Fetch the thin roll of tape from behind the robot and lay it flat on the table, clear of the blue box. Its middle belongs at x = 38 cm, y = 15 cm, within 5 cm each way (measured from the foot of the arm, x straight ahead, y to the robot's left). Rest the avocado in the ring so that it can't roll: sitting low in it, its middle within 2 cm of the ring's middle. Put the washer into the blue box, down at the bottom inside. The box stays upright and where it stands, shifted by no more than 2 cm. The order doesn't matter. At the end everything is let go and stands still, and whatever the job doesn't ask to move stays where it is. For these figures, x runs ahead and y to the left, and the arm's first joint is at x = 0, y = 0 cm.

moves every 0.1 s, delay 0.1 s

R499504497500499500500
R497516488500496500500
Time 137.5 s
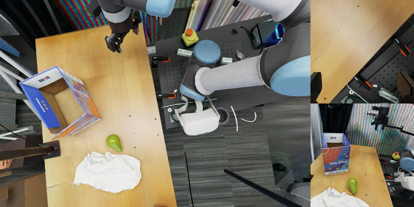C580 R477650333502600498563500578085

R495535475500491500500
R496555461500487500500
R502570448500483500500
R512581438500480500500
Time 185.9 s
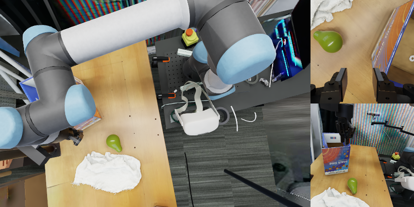C580 R437655250502600502415501553030

R629506417502462498500
R638506429502461499500
R591504459501475499500
R593505469501475499500
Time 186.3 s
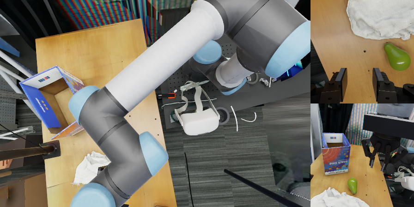C580 R481657220502600505400502510030

R603506476502472499500
R642508474503462499500
R634507489502464500500
R624507500502467500500
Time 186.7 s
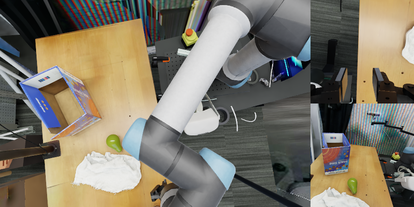C580 R520659210501600508404503473030

R610506510502470500500
R593506514502474500500
R574505517501478499500
R554504515501484500500
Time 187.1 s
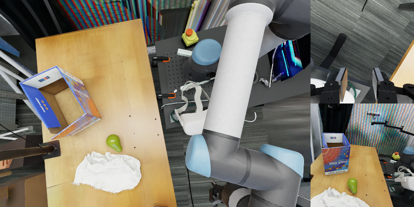C580 R559661212498600510420504441030

R533503511501490500500
R515502505501496500500
R504501502
hold
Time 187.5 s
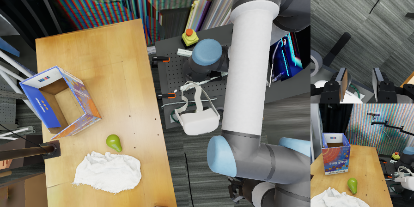C580 R570662215498599510427506432030

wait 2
R504502502500499500500
R517505506500495500500
R535509513501489500500
R554514522501483500500
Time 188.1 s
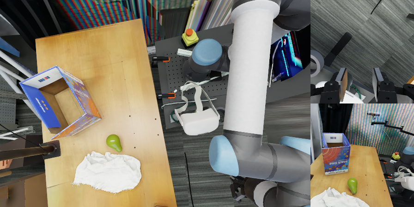C580 R574663216497599511430506429030

R569519533501478500500
R580523545501473500500
R586526557502469500500
R587529570502466501500
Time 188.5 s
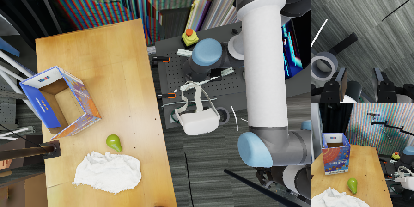C580 R599670228494599511452507413030

R584531582502464501500
R578532593502462501500
R568533602503461501500
R556533608503461501500
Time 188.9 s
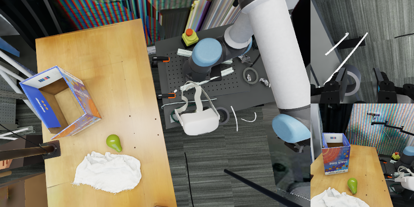C580 R629681257489599510495509401030

R542533610503461501500
R528532608502462501500
R516531603502464501500
R505528596502467502500
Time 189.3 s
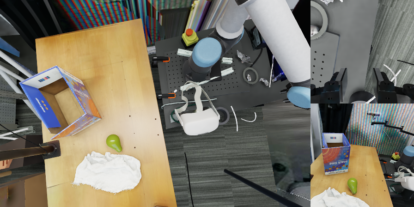C580 R644693296483598507541513410030

R497525585502470502500
R491522572501474501500
R488518557501479501500
R489513542500485501500
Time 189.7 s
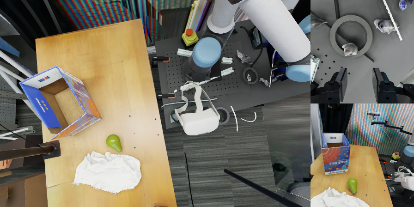C580 R644702325480598502570516431030

R492508525500490501500
R496504511500495500500
R498502503
hold
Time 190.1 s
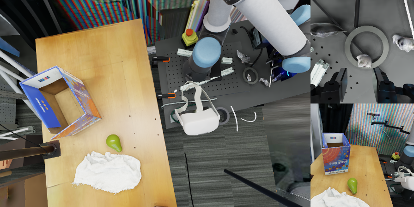C580 R642704334479598500578517440030

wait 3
R498510501
R493533504499502501500
R484560509498503501500
R474574513497504502500
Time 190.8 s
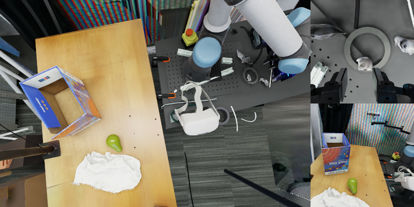C580 R640711335479598499577516439030

R468568514497503502500
R473547511498502502500
R486523506
R496507502
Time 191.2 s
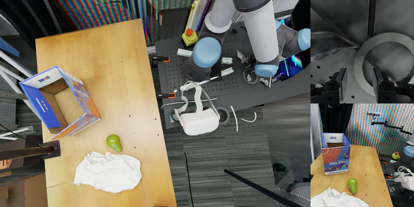C580 R631732339477597497575516436030

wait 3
R500501500
R499502499
R499503499
R499503499
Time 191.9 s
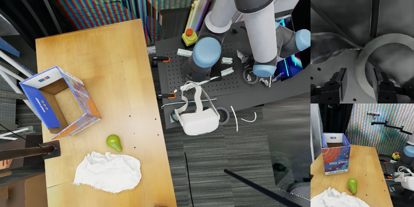C580 R630734340477597497575516436030

R500503500
R499503500
R499503500
R498503499
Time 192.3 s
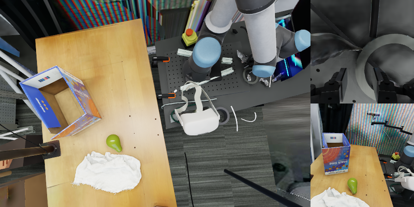C580 R630734340477597497575516436030

R499503499
R499504499
R499504500
R498504500
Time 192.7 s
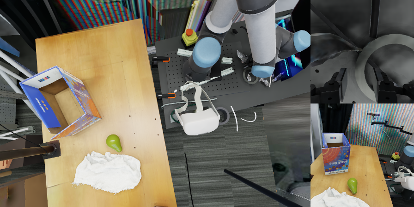C580 R630735339477597497575516436030

R498503499
R499503499
R499503499
R499503500
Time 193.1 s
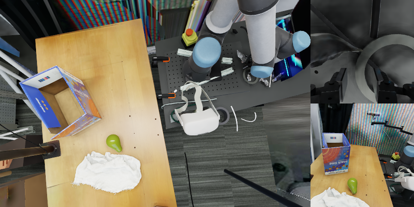C580 R630736339477597497575516436030

R498503500
R499503499
R498503499
R499503499
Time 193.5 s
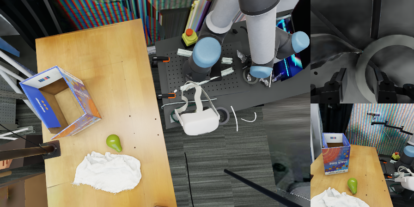C580 R630737339477597497575516436030

R498504500
R499503499
R499503499
R499502499
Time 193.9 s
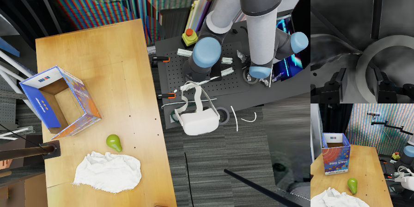C580 R629738339477597497575516436030

R499503499
R499503499
R499502499
hold
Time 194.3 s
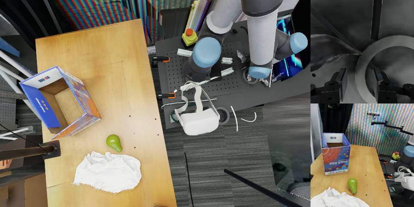C580 R629739339477597497575516436030

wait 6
R500501500500500500492
R500501500500500500492
R500501500500500500470
R500501500500500500478
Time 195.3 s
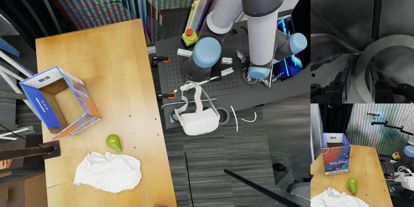C580 R629739339477597497575516436022

R500501500500500500478
R500500500500500500484
R500500501500500500484
R499500501500500500484
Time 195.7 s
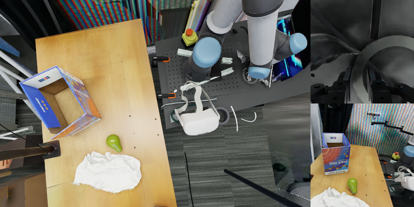C580 R629739339477597497575516436016

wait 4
R498497499
R496494497
R495485496
R495479495
R497464494500500495490
R498455492501501490490
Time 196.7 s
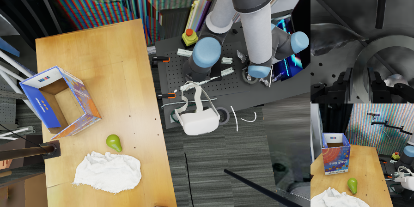C580 R627734338477597497575516436016

R498448479500505489490
R497450468500509492490
R497451457499513495490
R497451456498513496490
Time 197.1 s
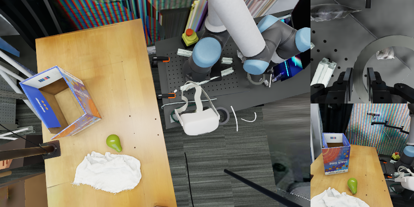C580 R625717330487599499571509430016

R497452454498514497490
R497452454498514497490
R497452453499514496490
R497451454499514496490
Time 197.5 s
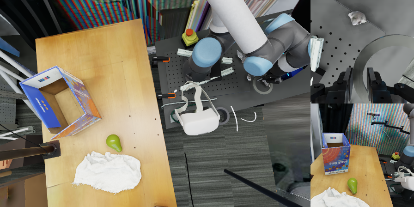C580 R623701315490599499558505419016

R497451454499514496490
R497451454499514497490
R496452454499514497490
R496452454499514497490
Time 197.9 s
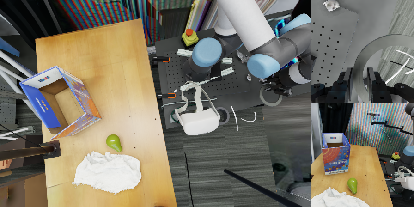C580 R621682297494600500542503409016

R496452454499514496490
R496452454499514496490
R495452454499514497490
R495453454500514497490
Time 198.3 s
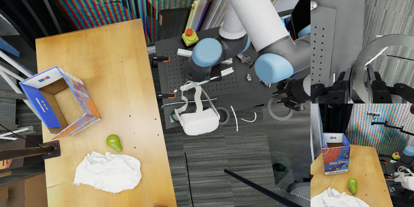C580 R619667283498600500528501404016

R497469470500509498490
R499486486500505499490
R501498499
R501498499
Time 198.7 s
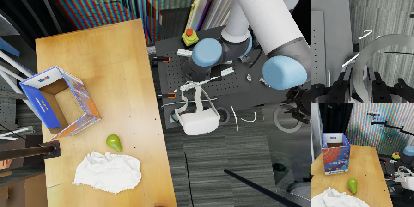C580 R618658274500600500518500402016

R501498499
R500498499
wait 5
R499500498
R493502492500503500490
R485505484500507500490
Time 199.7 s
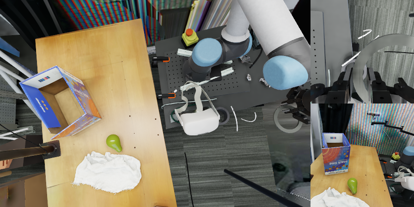C580 R618658273500600500517500401016

R475509475500511500490
R465513469500515500490
R454517463500518500490
R444519461501521500490
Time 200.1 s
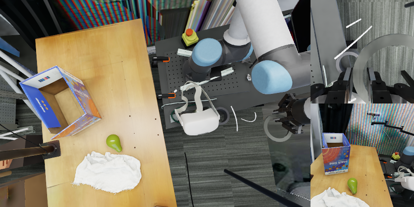C580 R608660264500600499503499400016

R434522461501523500490
R425523464501526500490
R416526469500528500490
R409526475500530500490
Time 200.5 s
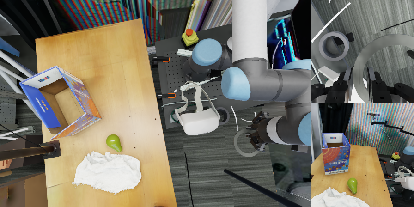C580 R584667251500600500474500404016

R402528484501531500490
R398528494501532500490
R396529505501532499490
R398528516500532499490
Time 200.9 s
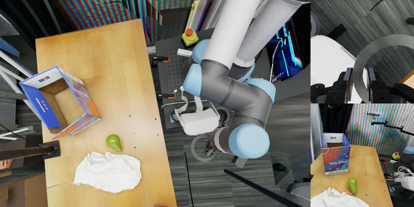C580 R544677246499600500435499424016

R401528527500532499490
R406527536501531500490
R412527544501530500490
R420525550501529499490
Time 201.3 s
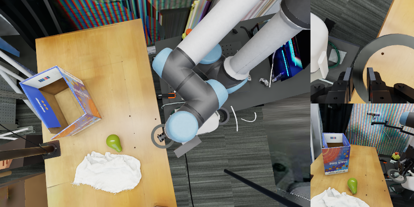C580 R514685256500600500413499450016

R430524555500528499490
R440522556500526499490
R450521555500523500490
R459519551500520500490
